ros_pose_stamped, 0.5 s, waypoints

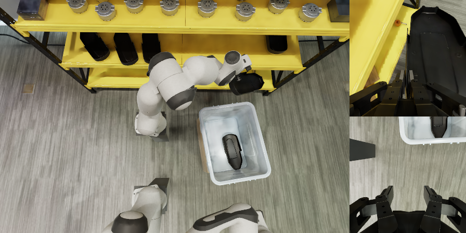R 444 -294 690, -1 0 -100, 100 10 0, 50. L 529 527 593, 37 18 -91, 34 -94 -5, 6. Camera 125 4 1648, 0 23 -97, 100 -2 0
right_pose: {position: {x: 0.4445, y: -0.2941, z: 0.6902}, orientation: {x: -0.673, y: -0.740, z: 0.000, w: 0.004}}
right_gripper: {position: 0.0501}
left_pose: {position: {x: 0.5289, y: 0.5266, z: 0.5935}, orientation: {x: -0.964, y: -0.162, z: -0.203, w: 0.061}}
left_gripper: {position: 0.0057}

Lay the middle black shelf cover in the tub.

right_pose: {position: {x: 0.4444, y: -0.2941, z: 0.6902}, orientation: {x: -0.672, y: -0.740, z: 0.000, w: 0.003}}
right_gripper: {position: 0.0503}
left_pose: {position: {x: 0.5452, y: 0.3942, z: 0.5147}, orientation: {x: -0.974, y: 0.158, z: -0.162, w: -0.023}}
left_gripper: {position: 0.0000}
